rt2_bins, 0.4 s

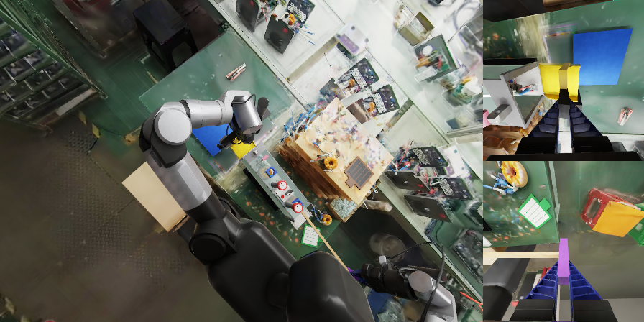R 241 -435 238, -30 2 -95, -9 -100 0, 18. L 304 364 209, -2 -9 -100, 8 99 -9, 18. Camera 75 312 1058, 18 -4 -98, 71 -68 16

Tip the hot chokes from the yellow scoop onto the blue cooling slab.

0 130 162 128 129 128 129 255 128 128 128 128 128 128 255
